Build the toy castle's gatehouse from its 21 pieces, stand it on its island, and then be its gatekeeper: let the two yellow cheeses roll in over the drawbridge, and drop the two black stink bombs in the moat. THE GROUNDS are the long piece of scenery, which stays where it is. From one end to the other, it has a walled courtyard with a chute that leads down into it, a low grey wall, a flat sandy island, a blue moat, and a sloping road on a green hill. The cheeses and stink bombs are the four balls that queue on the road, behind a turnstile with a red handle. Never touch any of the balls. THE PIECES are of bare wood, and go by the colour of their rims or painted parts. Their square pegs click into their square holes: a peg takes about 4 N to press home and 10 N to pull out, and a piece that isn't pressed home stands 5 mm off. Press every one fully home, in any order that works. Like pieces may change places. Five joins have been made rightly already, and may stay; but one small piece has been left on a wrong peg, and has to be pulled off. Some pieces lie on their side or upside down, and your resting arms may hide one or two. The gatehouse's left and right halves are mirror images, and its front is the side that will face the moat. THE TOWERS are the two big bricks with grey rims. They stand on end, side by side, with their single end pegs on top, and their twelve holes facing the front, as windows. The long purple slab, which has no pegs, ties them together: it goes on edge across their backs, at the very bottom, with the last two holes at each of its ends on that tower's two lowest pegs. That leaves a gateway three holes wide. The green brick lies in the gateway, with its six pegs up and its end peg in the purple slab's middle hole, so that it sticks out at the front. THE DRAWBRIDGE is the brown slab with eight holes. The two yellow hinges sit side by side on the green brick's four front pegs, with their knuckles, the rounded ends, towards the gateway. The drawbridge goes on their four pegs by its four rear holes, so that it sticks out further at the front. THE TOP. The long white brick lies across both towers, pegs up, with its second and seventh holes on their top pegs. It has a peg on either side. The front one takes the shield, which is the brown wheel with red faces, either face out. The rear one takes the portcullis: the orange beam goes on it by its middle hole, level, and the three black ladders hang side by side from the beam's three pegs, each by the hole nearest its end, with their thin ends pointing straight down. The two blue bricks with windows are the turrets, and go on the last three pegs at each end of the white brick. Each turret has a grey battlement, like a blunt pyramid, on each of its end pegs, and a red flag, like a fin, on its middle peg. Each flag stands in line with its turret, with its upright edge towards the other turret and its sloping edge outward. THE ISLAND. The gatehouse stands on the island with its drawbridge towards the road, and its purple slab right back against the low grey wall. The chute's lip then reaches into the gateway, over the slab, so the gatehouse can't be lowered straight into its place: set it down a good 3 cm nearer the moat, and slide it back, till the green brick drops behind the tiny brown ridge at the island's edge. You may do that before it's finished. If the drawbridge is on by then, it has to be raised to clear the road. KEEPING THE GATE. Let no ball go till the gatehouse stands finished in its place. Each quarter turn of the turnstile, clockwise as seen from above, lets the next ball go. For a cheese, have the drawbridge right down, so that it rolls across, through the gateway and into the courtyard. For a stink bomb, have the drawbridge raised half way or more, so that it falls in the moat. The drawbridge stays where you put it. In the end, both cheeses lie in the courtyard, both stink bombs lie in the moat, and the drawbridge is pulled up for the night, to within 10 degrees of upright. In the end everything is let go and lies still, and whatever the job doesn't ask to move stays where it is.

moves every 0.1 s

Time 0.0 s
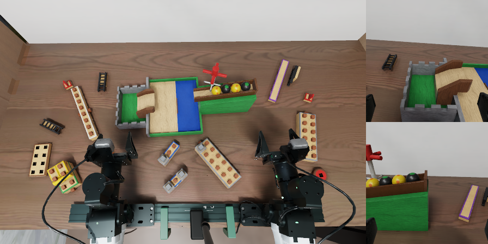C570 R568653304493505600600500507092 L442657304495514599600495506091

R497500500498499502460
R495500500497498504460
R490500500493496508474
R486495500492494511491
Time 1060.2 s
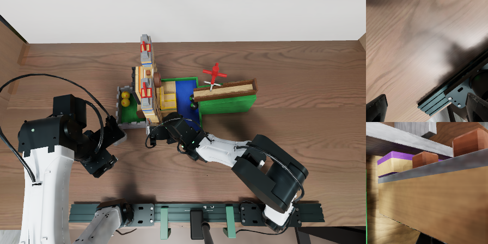C570 R477691327450564558500433574000 L438651283500600500570500429070

R490501499
R489501498
R487500497
R485499496
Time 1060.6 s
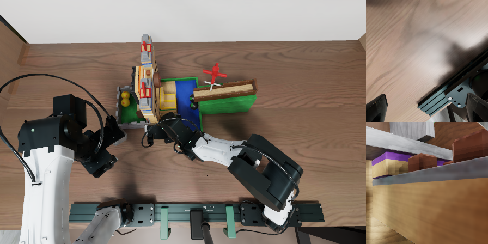C570 R475691328453565560501432573000 L438651283500600500570500429070

R482499495499497501500
R483497494499496502500
R483496492498495503500
R483495491498494504500
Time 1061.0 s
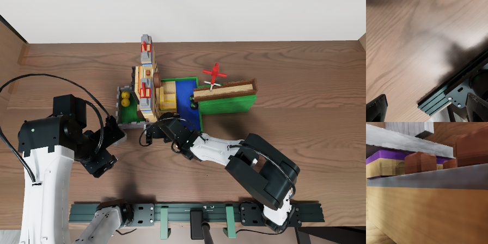C570 R475692329456565562501432573000 L438651283500600500570500429070

R483495491498494504500
R488496491498494504500
R492495492498494504500
R496496492498494504500
R499496492498493504500
R501496491498493504500
R504496492498494503500
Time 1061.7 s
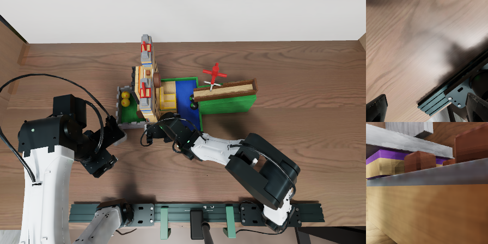C570 R475692329454565561501432573000 L438651283500600500570500429070

R507496492498494502500
R508496492498495501500
R507494492499495501500
R506493494499496501500
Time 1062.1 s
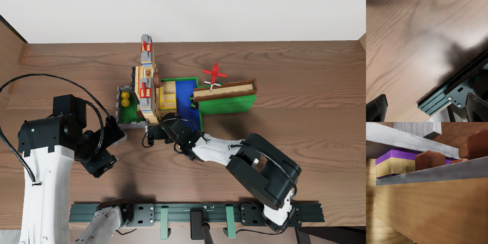C570 R476693328452565559500433574000 L438651283500600500570500429070

R506493495500496501500
R506493496500497501500
R506494496500497501500
R507493496500497501500
R506493496500497501500
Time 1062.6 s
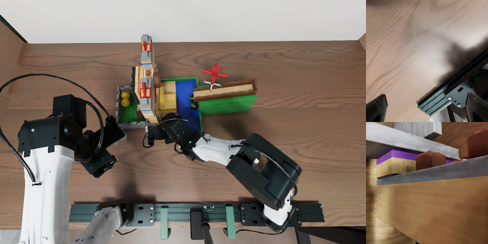C570 R476693328452565559500433574000 L438651283500600500570500429070

R506493496500497501500
R506493496
R507493496
R506494496
R506494496
R506494496
R507494496
R506493496
R505494498
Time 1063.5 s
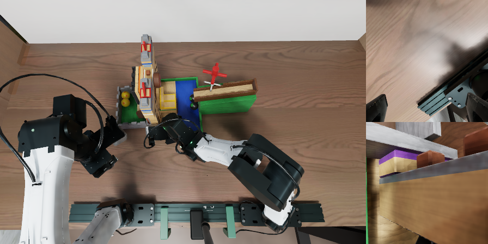C570 R476692327451564558500433574000 L438651283500600500570500429070

R505496498
R506497498
R506497498
R506497499
R506496499
R505496499
R505496499
R505496499
R505496499
R509491494
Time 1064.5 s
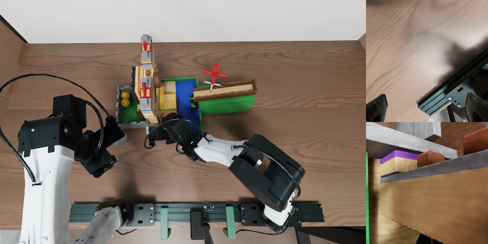C570 R476692327450564558500433574000 L438651283500600500570500429070

R513487490
R517482484
R521481480499500498500
R530487482495500498540
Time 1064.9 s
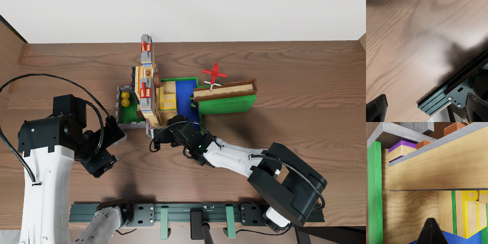C570 R482685322450564558499433574009 L438651283500600500570500429070

R537493486493501498540
R533499491493501499540
R534500492491501501531
R536498491489501503520
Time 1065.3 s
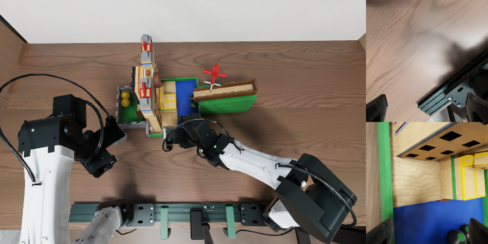C570 R494682320452569554502439579066 L438651283500600500570500429070

R539495491488502505506
R536491490487502508500
R535490487486502511500
R530492486486502511500
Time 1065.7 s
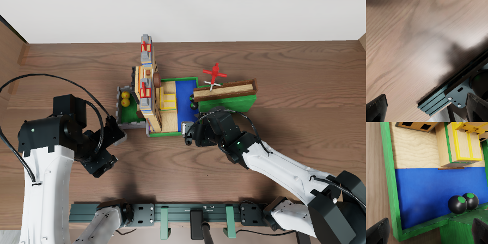C570 R509678319450571550510448585069 L438651283500600500570500429070

R529489484486503514500
R528488482485503515500
R522491484487503513500
R519488483488504516500
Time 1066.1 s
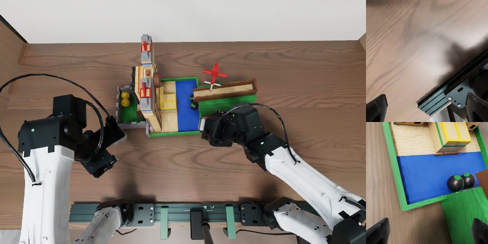C570 R519672316444569546521458588069 L438651283500600500570500429070

R522487480486505518500
R525483478485507520500
R522479479487508522500
R518479480487508523500
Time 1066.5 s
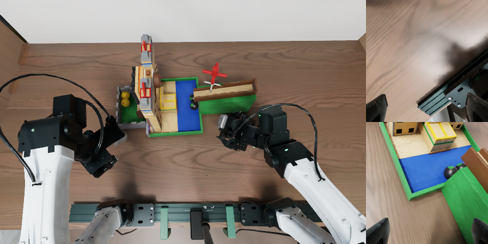C570 R530665312436561547537471588069 L438651283500600500570500429070

R516480481487509523500
R512481485487510521500
R510483488488511520500
R507488493489511517500
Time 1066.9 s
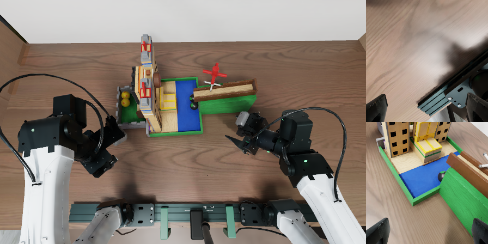C570 R536656309432551552553484584069 L438651283500600500570500429070

R505493497489510515500
R502497500490509511500
R501499502491508509500
R500502501492505506500
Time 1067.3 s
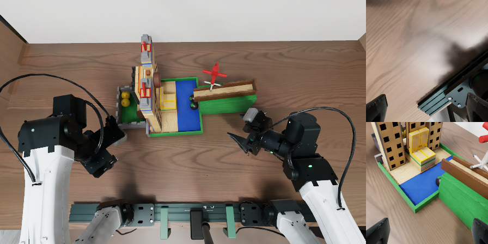C570 R537653309431546556561494579069 L438651283500600500570500429070

R500506500493503504500
R500507499495502502500
R500507499495502501500
R500507499496501501500
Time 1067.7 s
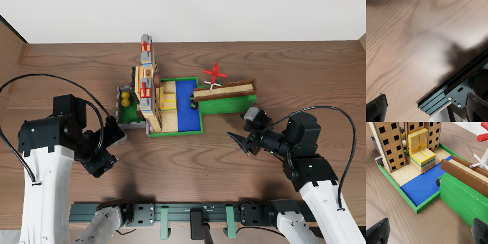C570 R537652309431546556562497579069 L438651283500600500570500429070

R501507500496501501500
R501507500496501501500
R500507500496501501500
R500507499496501501500
R500507499496501501500
R500507499496501501500
R500507499496501501500
R500507499496501501500
R500506500497501500500
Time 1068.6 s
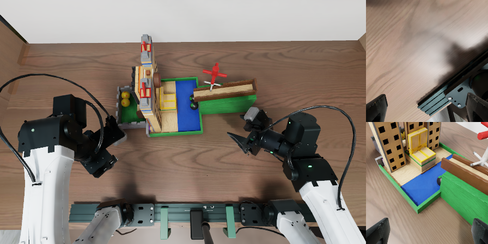C570 R537653309431547556562498578069 L438651283500600500570500429070

R500505500
R501504500
R501504501
R500504500
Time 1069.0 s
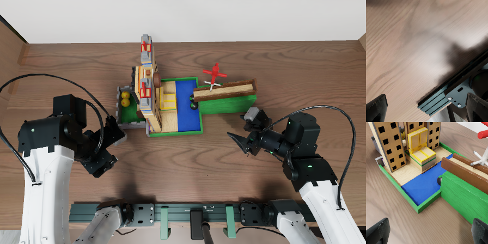C570 R537653309431547556562499578069 L438651283500600500570500429070

R500504500
R501504501
R501504501
R501504500
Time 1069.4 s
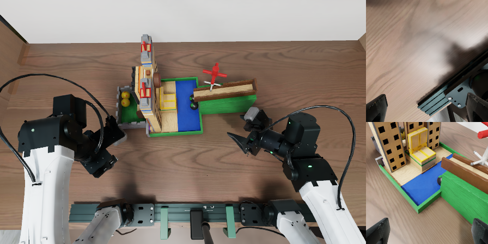C570 R537653309431547556562499578069 L438651283500600500570500429070

R500504500
R500504500
R501504500
R501504501
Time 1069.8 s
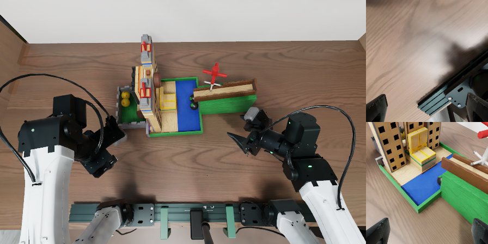C570 R537653309431547556562499578069 L438651283500600500570500429070

R500504501
R500504500
R501504501
R501504501
R501504501
R500504500
R500504500
R501504500
R501504501
done
